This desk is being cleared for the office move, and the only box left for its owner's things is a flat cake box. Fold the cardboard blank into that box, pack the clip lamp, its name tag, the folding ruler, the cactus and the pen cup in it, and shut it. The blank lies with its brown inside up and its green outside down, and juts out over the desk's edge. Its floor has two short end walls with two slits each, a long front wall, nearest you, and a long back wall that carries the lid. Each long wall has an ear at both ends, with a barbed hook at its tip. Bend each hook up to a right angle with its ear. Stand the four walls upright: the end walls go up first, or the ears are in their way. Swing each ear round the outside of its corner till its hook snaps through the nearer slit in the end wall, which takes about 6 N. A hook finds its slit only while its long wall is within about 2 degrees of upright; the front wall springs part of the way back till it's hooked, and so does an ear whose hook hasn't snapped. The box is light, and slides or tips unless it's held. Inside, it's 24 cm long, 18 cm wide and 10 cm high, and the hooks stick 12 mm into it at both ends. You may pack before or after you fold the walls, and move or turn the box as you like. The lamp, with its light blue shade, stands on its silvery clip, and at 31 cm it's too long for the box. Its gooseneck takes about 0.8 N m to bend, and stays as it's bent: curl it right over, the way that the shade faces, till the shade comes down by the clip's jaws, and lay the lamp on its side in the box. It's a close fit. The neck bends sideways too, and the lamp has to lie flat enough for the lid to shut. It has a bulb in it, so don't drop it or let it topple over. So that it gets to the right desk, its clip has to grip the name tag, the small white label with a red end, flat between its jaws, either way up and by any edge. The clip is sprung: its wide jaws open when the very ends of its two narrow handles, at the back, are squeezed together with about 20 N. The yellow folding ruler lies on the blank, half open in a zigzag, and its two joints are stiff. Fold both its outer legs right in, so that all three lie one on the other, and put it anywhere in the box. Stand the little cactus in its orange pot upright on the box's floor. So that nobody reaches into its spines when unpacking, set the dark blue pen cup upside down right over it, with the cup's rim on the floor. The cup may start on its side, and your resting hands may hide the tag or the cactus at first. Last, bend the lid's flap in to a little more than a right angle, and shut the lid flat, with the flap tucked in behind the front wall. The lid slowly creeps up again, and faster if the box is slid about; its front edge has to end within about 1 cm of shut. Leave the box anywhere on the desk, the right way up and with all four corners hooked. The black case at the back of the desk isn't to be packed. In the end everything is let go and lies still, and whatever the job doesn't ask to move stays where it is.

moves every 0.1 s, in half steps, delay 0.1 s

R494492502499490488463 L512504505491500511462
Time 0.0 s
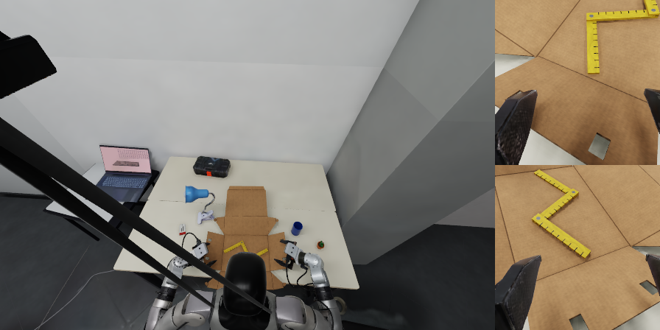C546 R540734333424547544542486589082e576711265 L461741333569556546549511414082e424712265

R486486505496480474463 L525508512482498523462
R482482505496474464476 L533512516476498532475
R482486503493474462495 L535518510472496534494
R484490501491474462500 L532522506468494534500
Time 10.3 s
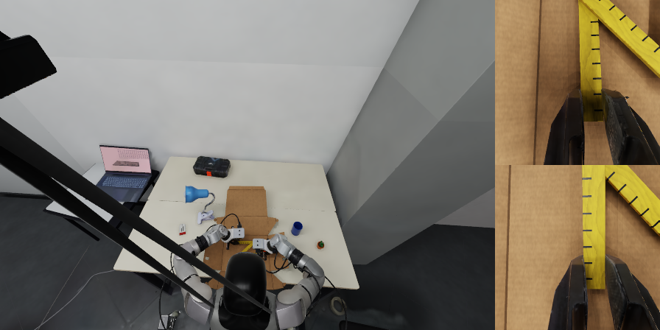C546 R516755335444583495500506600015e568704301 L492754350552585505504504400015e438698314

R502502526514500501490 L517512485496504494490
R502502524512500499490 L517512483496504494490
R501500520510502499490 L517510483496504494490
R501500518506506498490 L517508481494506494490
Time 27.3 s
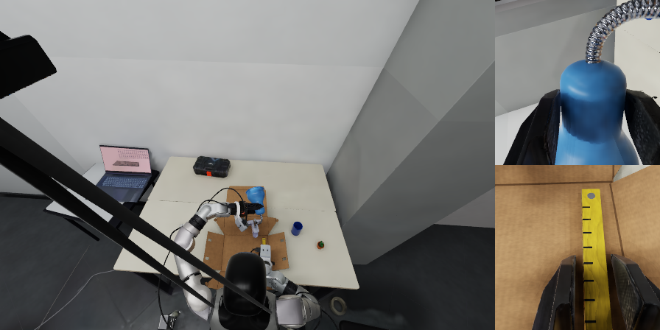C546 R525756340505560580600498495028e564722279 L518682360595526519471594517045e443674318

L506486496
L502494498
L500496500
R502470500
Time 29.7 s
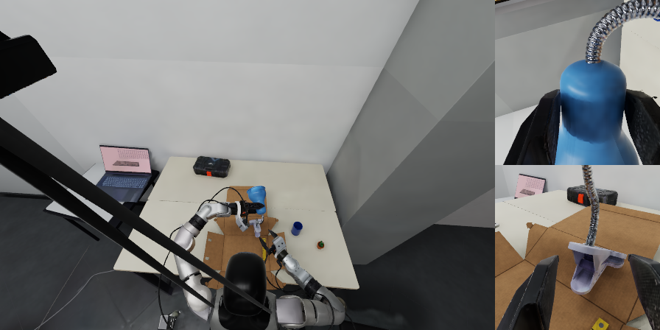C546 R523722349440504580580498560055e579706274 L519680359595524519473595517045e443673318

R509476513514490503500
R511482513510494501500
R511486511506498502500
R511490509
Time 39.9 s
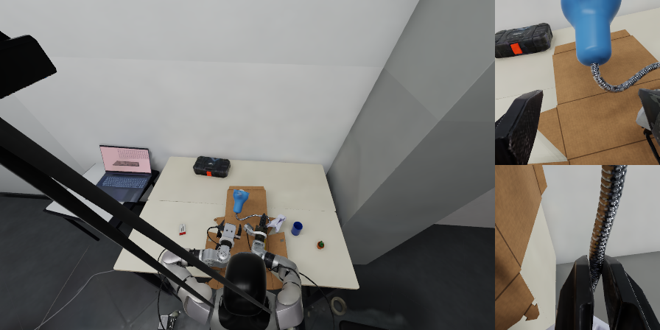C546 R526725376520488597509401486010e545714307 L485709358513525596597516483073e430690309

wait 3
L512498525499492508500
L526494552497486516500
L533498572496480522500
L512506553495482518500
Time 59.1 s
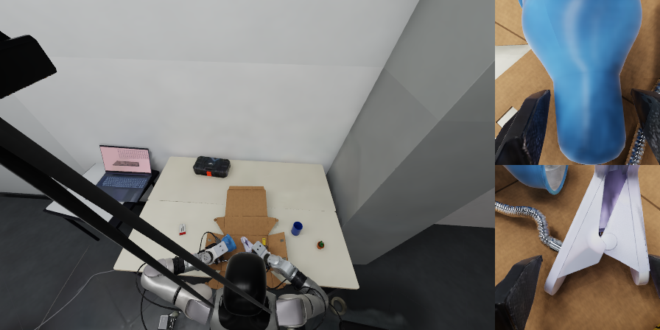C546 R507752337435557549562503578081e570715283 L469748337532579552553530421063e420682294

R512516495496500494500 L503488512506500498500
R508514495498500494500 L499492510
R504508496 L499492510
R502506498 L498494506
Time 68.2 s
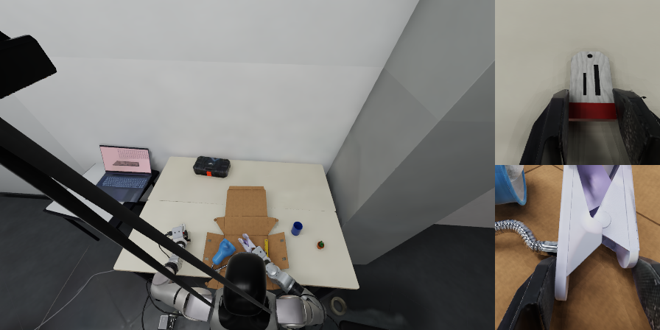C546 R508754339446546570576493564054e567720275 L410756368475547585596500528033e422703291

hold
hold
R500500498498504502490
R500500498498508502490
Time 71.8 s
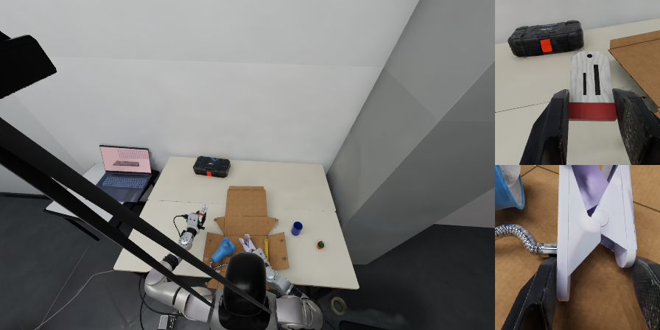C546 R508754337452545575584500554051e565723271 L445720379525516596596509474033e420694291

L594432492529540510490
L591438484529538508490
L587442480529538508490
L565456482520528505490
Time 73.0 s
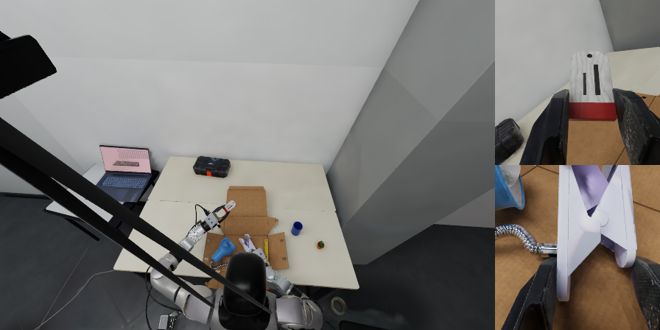C546 R508754337452545575584500554051e565723271 L480700370574493567564541435033e423695298

L567458457529536512490
L565460453531536514490
L566462445531538514490
L566468439531538514490
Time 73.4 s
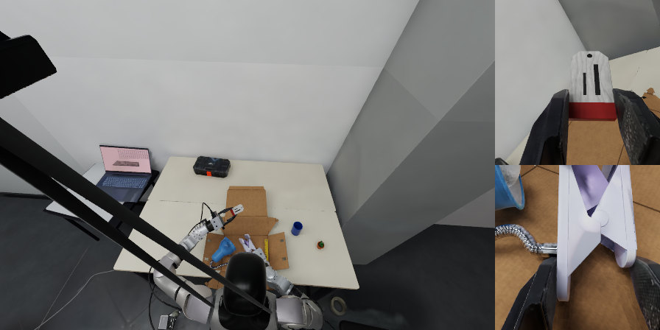C546 R508754337452545575584500554051e565723271 L491695363587491549545556431033e424696300

L562474436529538516490
L560478436529538516490
L554480438529538516490
L550484442529538514490
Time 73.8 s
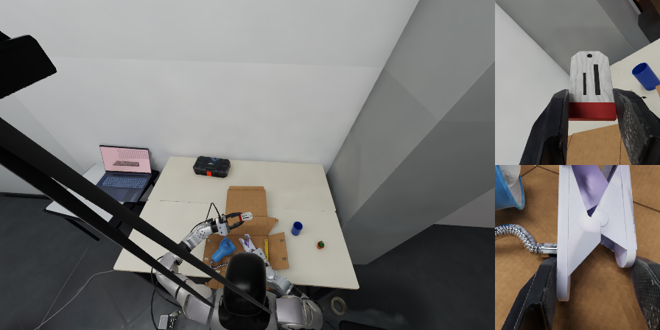C546 R508754337452545575584500554051e565723271 L500693352596496529523572434033e426696303

L544490445529538514490
L538494447529536516490
L535500448529534518490
L532504446531532520490
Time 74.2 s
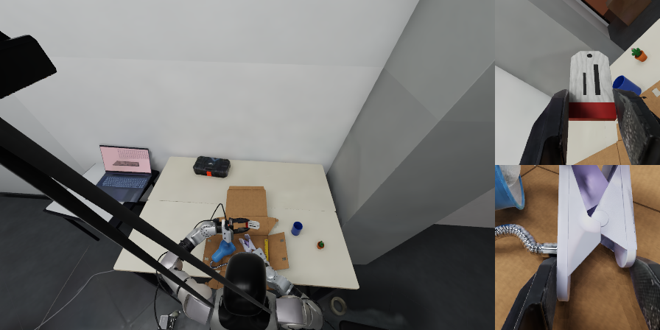C546 R508754337452545575584500554051e565723271 L506693345599503510504582443033e428695306

L528510446531532520490
L526512446532530522490
L524514444532532522490
L520518446532532522490e515502515
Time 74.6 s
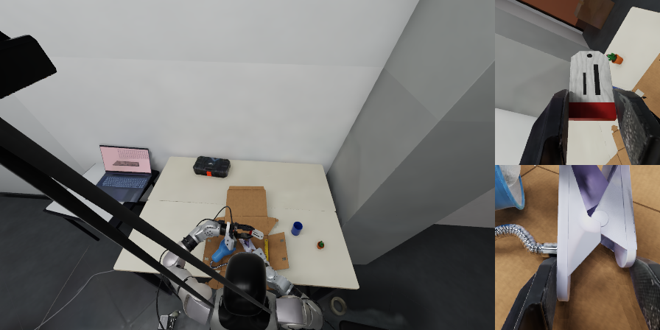C546 R508754337452545575584500554051e565723271 L510697336598519493480590462033e431694309

L517520451531532520490e519504517
L513518457531532518490
L508518465533530520490
L508518467531530520490
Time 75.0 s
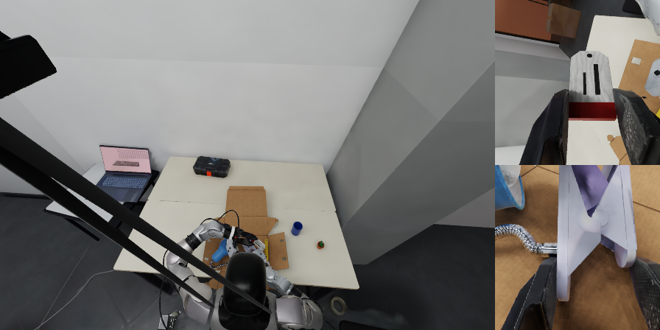C546 R508754337452545575584500554051e565723271 L512702329592535481462591484033e434694312

L504524474534528522490
L502524476534526522490
L499526482536524524490
L497526484536522524490
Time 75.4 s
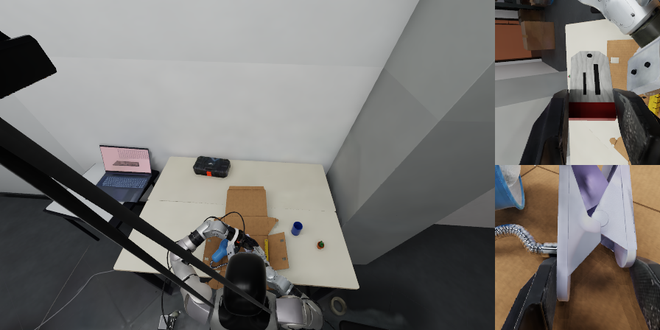C546 R508754337452545575584500554051e565723271 L512707326584550477450586505033e436692314

L495528488536524524490
L493528492536522524490
L494528496536522524490
L492526501536522524490
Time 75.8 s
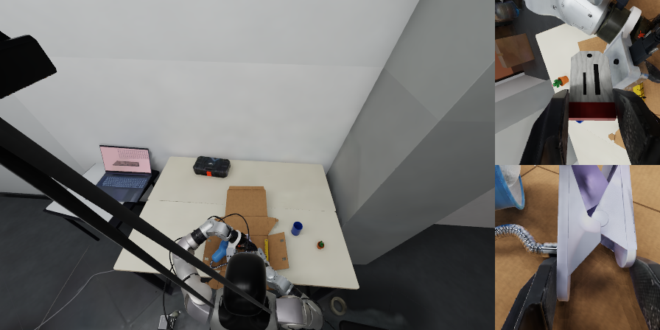C546 R508754337452545575584500554051e565723271 L509714326570569482438572532033e439690316

L492522505536524524490
L491520509536524524490
L487524517538520525490
L480528525542516529490
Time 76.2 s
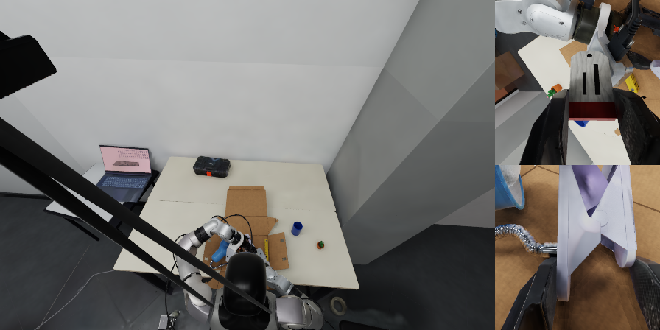C546 R508754337452545575584500554051e565723271 L509715325562577485439560552033e441688318

L475532540546508533490
L467536552551502537490
L460538567555498538490
L453536579559494542490
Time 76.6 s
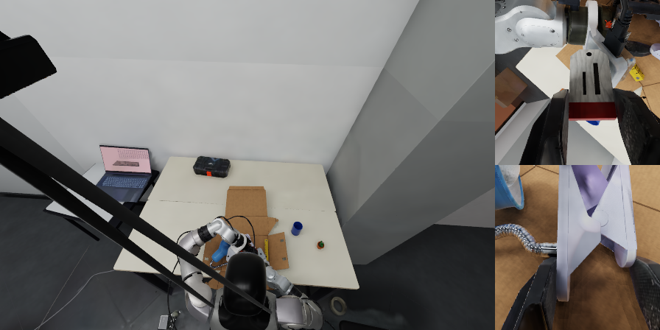C546 R508754337452545575585500553051e565723271 L511715325556582493445544571033e445686320

L446536594565490546490
L437536607569486547490
L430534615570484549490
L422534620570480549490
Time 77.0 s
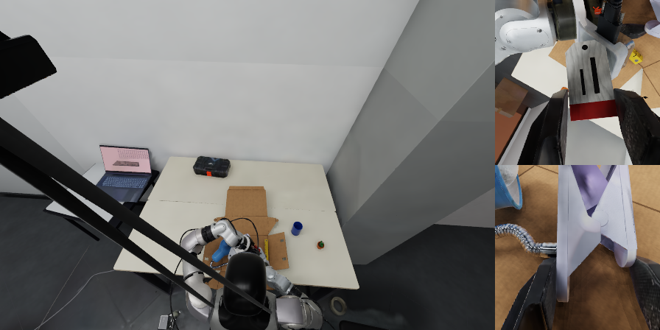C546 R508754338453546575585500553051e564723272 L513716327554584504450528582035e447685321

L414534622568476552490
L410532616562472550490
R498498496 L408530615555470548490
R498498496 L431518573532478532466
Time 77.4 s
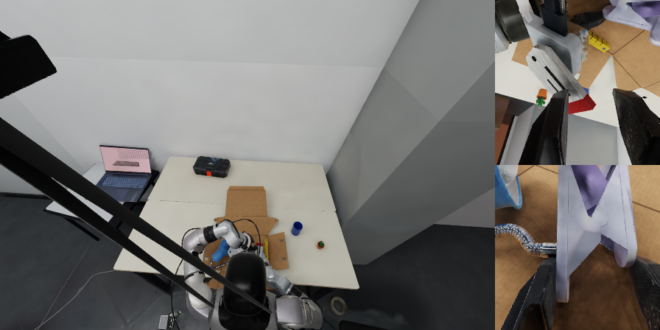C546 R509754338453546575585499553051e564723272 L505719340536588530441497581024e449684322

R496498496 L512498495502508500486
R496498498 L504496506510506505500
R496498498 L500500500500500500500
R496498498 L500500500500500500500
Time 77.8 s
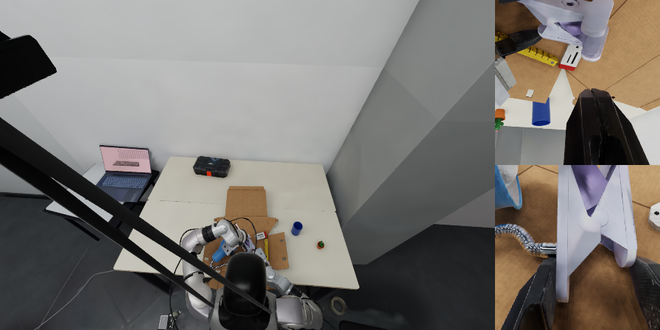C546 R509754337453546576585499553051e565723271 L500721345527588539439485577000e447684321

R496498498
L506496498
L508496495
L508496495
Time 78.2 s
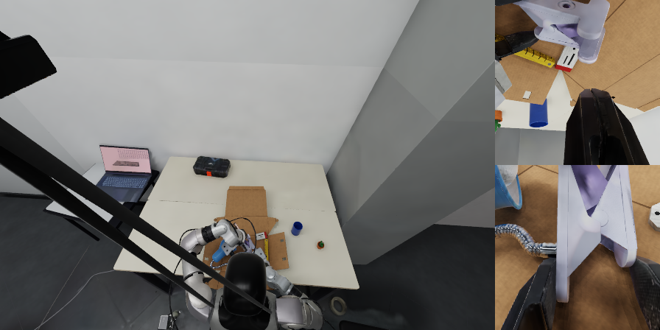C546 R509754337453546576585499553052e565723271 L499721346527588539438485577000e447684321

L508496495
L508496495
L506496498
L504496498
L504498498
hold
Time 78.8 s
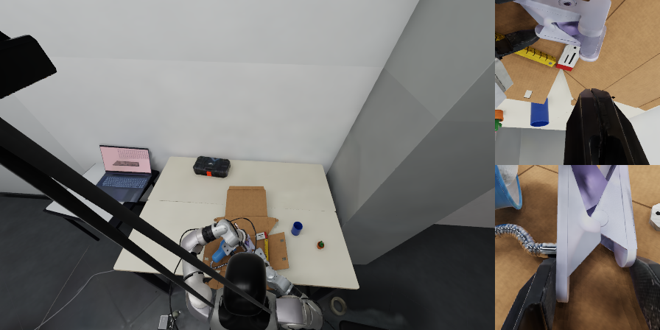C546 R508754337453546575585499553052e565723271 L500721346527588539438485577000e447684321

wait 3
R500498502502494498514 L501496490487492493540
R500498504502490496500 L503492482475484484540
R500498506504486494500 L502490474464478478540
R504502506503488492492 L502490474462476479520
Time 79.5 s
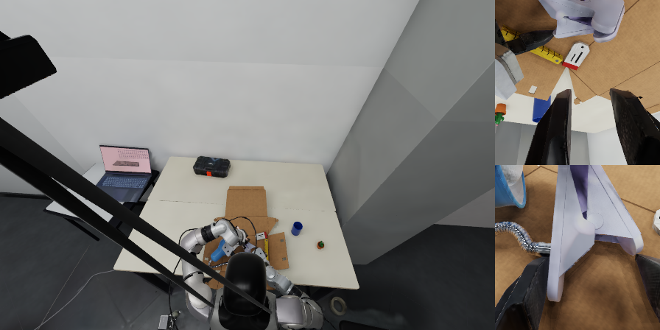C546 R508753338450545574582499557066e565722272 L500720343530589533434494575036e446684321

R506506504503488492500 L502490472462476479507
R508506505503488492504 L502490474462476479500
R508508505503486490511 L500488476460474479500
R511508507501488490509 L502488478460474479500
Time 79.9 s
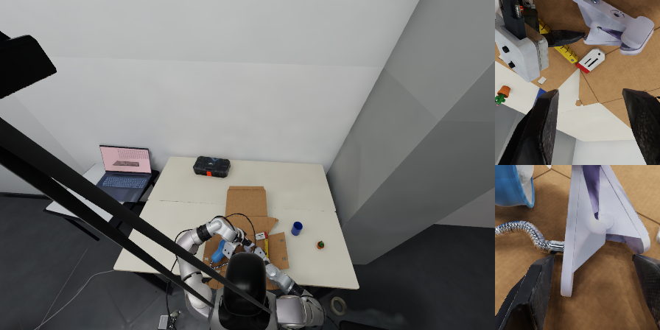C546 R507753338443544570576495565067e567721274 L501718339539590518424520562049e442683319

R510510505501492492515 L502486478460474479500
R510508505500498494513 L503484480460474479500
R523498490500502494507 L501482484460472479500
R536488475500502494500 L499482486460472479500
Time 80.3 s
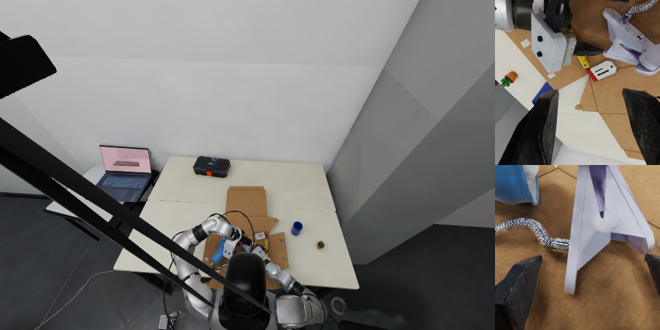C546 R507752338441544568573493568081e569719275 L501715336547588507420539546049e440683317

R546476471499498492500 L499480488460472479500
R545466479499494492500 L499480488460474479500
R543460489499482484500 L499480492461472481500
R542460495497474478500 L498480494461472483500
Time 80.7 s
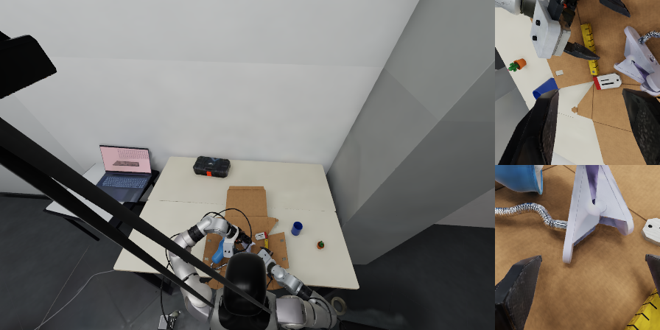C546 R514748333440547565569490571082e574713272 L501712334557582497420556523049e437683315

R541468507496470474466 L496478496461472483500
R537476514496470474466 L492480499461472483500
R536488528498470474479 L490480501461472483500
R539496539498472470500 L490480503461472483500
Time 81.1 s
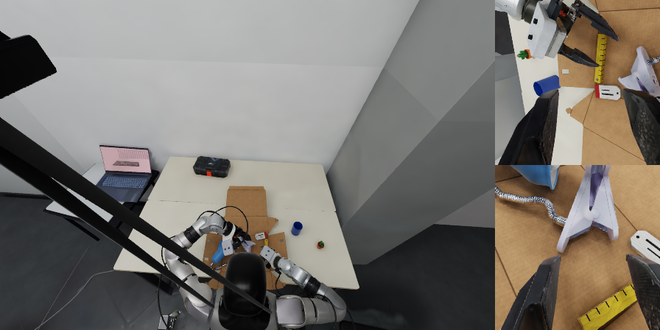C546 R518741333434555551551483584050e580703277 L501708333566575490425566497049e434683313

R540504551498472470500 L490482505461472483500
R540514553496472468500 L488482505461472483500
R540518557496474468500 L488484507461470483500
R536516556496474470500 L487482509459472483500e485514483
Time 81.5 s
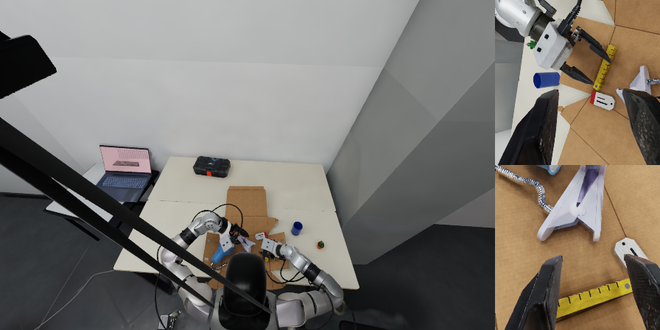C546 R521740341433565536528477593048e578699286 L499705334574565486434569470049e431684310

R538514558498474470500 L487484511459472483500e485514485
R540514559498474470500 L485480511461474483500
R540510561500474470500 L481480513463472483500
R540510561500474470500 L479484513463472483500
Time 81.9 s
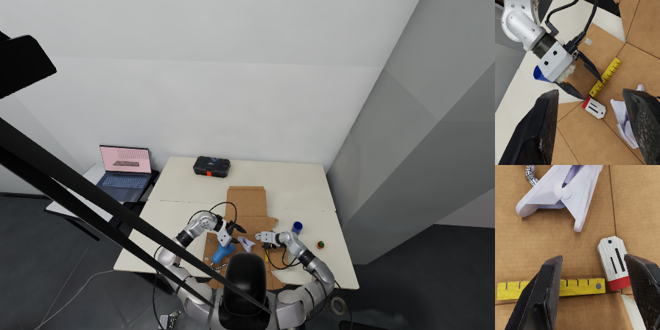C546 R523741350438576519500476597048e572698299 L497703335583554485449563441049e428685307

R540506561500474472500 L479486515461472483500
R538506562500474472500 L479486515461474481500
R535502544501486480500 L477488516461474481500
R530500528501498490500 L475490516461474483500
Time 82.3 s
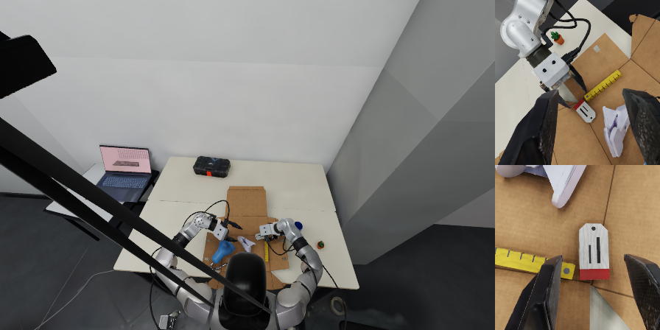C546 R525743357446584508479477595048e566697307 L494701337589544487462552424049e426685305

R525494516502508496500 L473490518463474483500
R515488517502510500500 L471492518461474483500
R511486517502508500500 L469494518461474481500
R511486519504510502500 L469496516461474481500
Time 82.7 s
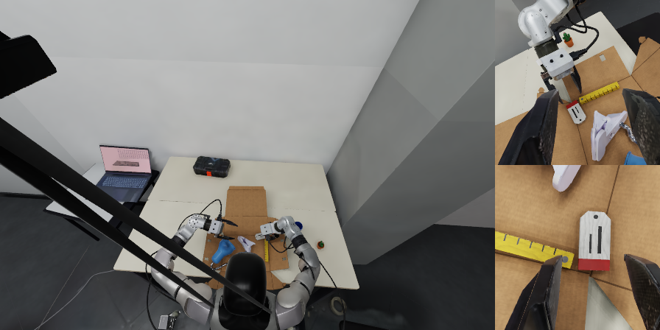C546 R527744358449586506476479595048e564697309 L490700340594533491479536409049e424686302

R509488515504508502500 L471496514463478481500
R503492510 L473496514467480484500
R500494506 L477498512473484486500
R500496504 L484500505483490491500
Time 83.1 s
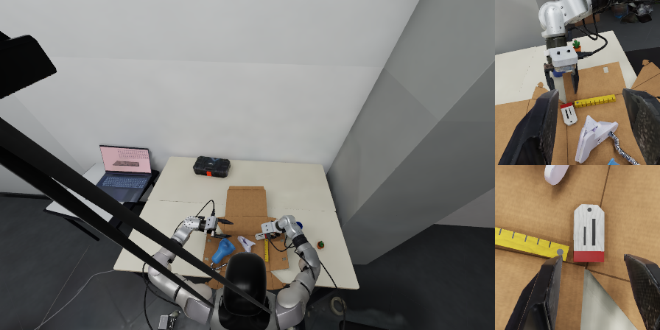C546 R528743359449586508478478595048e564696309 L486699342598522498494517402049e422686299

L484500505485492493500
L482500505483490493500
L478502507479488491500
L478502507479488491500
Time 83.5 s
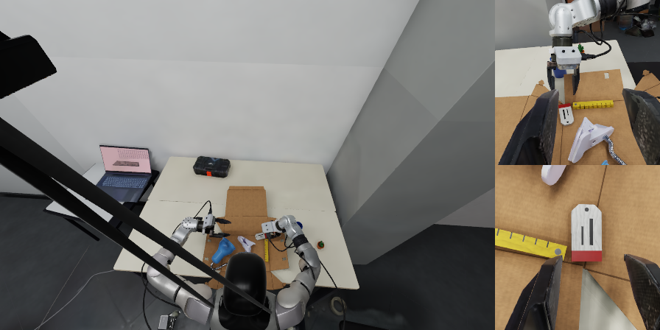C546 R529742360449586509479477595048e564696309 L483699344599517502501507400049e422686298

L484502505485490493500
L490502503492494497500
L494502500
L494500500
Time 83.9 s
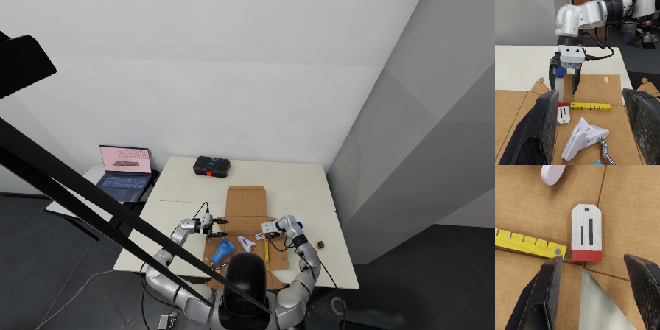C546 R529742360449586509479477595048e564696309 L482699344599514504504501400049e421686297

L496500500
L496500500
L496502500
hold
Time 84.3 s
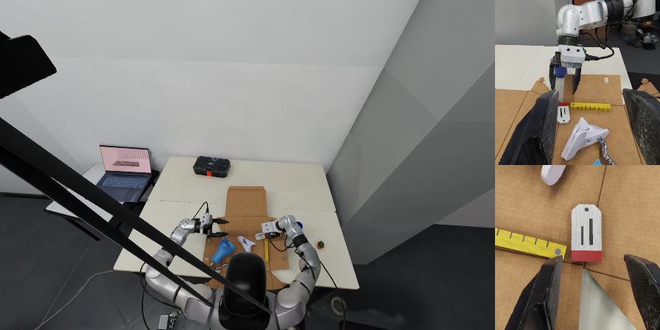C546 R529742360449586509479477595048e564696309 L482699344599514505505500400049e421686297

hold
hold
hold
R488520503500502494500
R478536505499506490500
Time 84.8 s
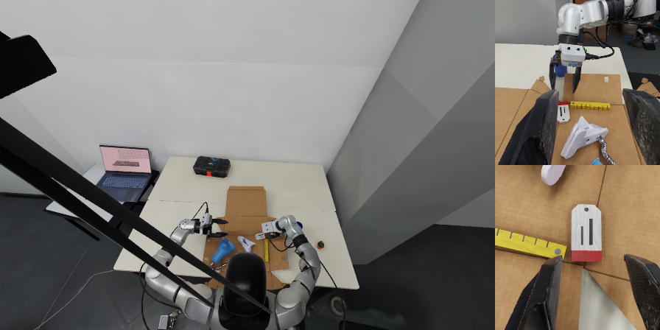C546 R528743360449585510480477595048e563696309 L481699344599514505505500400049e421686297

R478546503497506486500
R486542501497506486500
R490536501497504488500
R494532502499504490500
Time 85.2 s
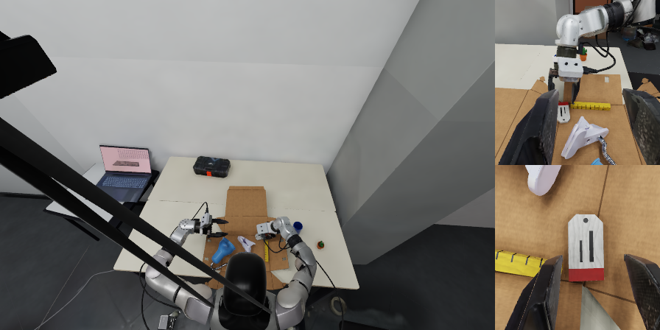C546 R524749360454588510481479596048e560698310 L481699344599514505505500400049e421686297

R496528502499502492500
R500520500
R500520498
R500522498
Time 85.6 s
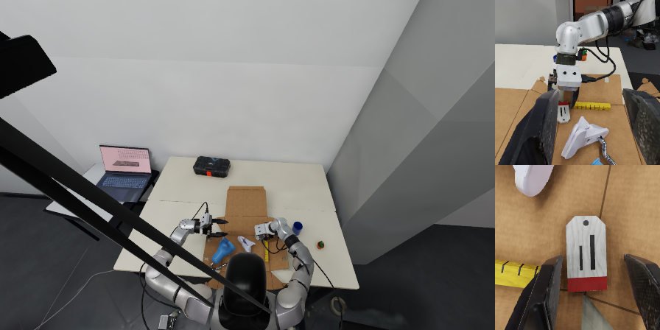C546 R523751361456589511482479596048e558699311 L481699344599514505505500400049e421686297

R500526498
R502526496
R502520494
R502516494
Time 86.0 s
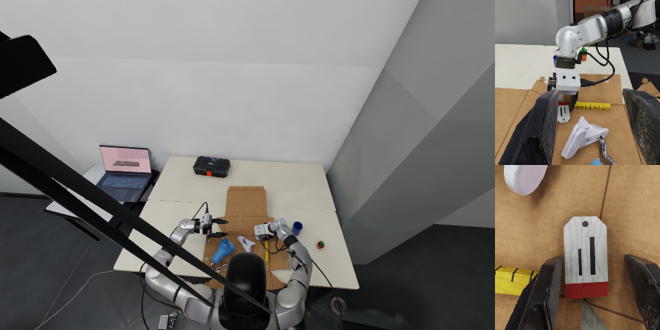C546 R523753361456589511482479596048e557700311 L481699344599514505505500400049e421686297

R502514494
R502512494
R502514494
R502512494
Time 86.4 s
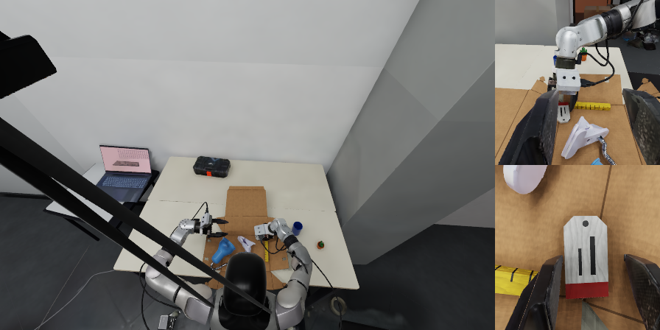C546 R522754362456589511482479596048e557700311 L481699344599514505505500400049e421686297

R502512494
R504510494
R504510494
R504508494
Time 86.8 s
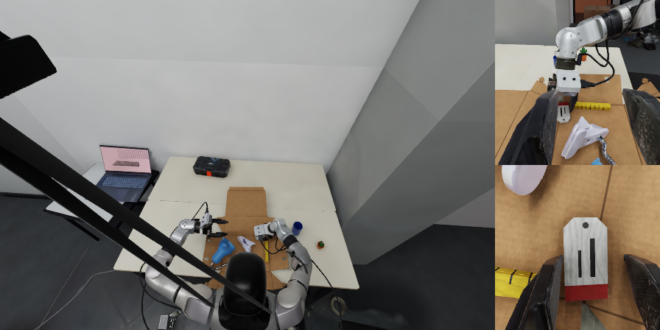C546 R522754362456589512482478596048e557700311 L481699344599514505505500400049e421686297

R504508494
R504508494
R504508494
R504508494
R504508494
R504508494
R504508494
R504508494
R504508494498500498460
R504508494498500498460
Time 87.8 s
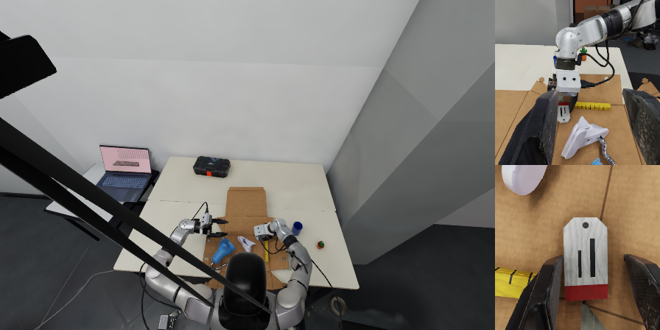C546 R522754361457589511481479596041e557700311 L481699344599514505505500400049e421686297

R504504498498500500466
R504502498498500500467
R504502498498502500467
R502502498498502500467
